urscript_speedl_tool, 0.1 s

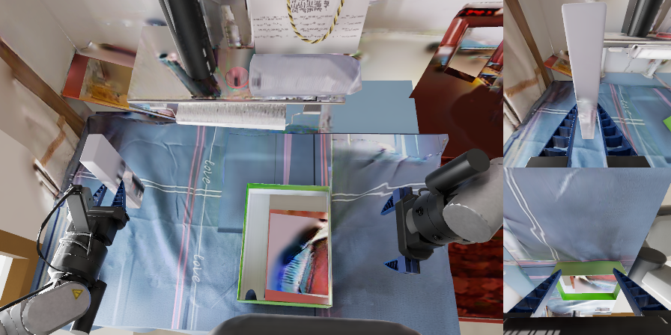R 214 781 170, -25 97 3, -8 1 -100, 100. L -378 766 294, 7 30 95, 100 -4 -6, 32. Camera 935, -8 92 39, 100 8 0

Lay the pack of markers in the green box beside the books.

speedl(in_tool([0.000, 0.000, 0.000, 0.00, 0.00, 0.00]), a=5) # right
rq_move(0) # right
speedl(in_tool([-0.012, 0.222, -0.006, 0.12, -0.65, 0.15]), a=5) # left
rq_move(255) # left
